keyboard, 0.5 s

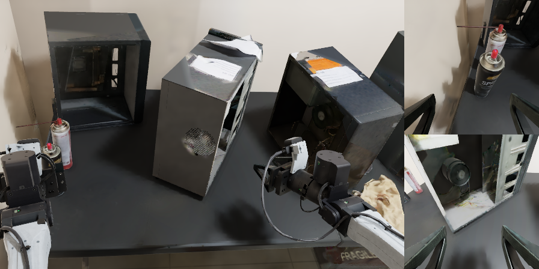R 273 645 602, -58 34 75, 81 11 57, 69. L -298 668 520, -32 48 82, 93 0 37, 90. Camera 862, 10 68 73, 99 -15 0

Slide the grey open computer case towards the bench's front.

R> a29 f21 w8 i6 q11 j5 x11 L> a12 r53 s25 k6 q4 l2
